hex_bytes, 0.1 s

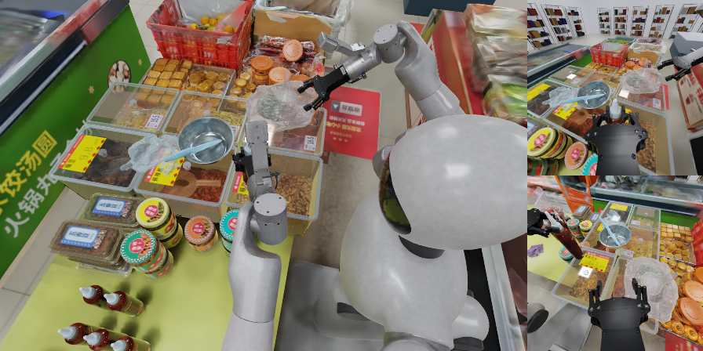R 131 592 667, -80 59 -12, -16 -1 99, 71. L -32 581 452, -20 36 91, 98 0 22, 27. Camera 992, 1 84 55, 100 -1 0

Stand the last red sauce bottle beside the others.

8008008008008008000007BA6CB74A88E7FF7C5C9E
